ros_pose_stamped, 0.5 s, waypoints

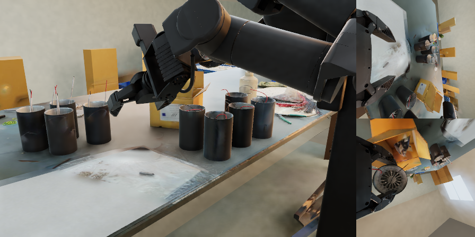R 504 -173 304, 83 52 -18, 31 -17 94, 88. L 255 345 204, 76 -19 -62, -25 -97 -1, 108. Camera -320 763 415, 67 -67 -31, -71 -71 0
right_pose: {position: {x: 0.5039, y: -0.1729, z: 0.3036}, orientation: {x: 0.471, y: 0.607, z: 0.601, w: 0.219}}
right_gripper: {position: 0.0875}
left_pose: {position: {x: 0.2549, y: 0.3446, z: 0.2041}, orientation: {x: 0.893, y: -0.115, z: 0.433, w: 0.051}}
left_gripper: {position: 0.1080}

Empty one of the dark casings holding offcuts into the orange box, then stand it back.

right_pose: {position: {x: 0.4468, y: -0.1648, z: 0.2822}, orientation: {x: 0.640, y: 0.564, z: 0.515, w: 0.078}}
right_gripper: {position: 0.0473}
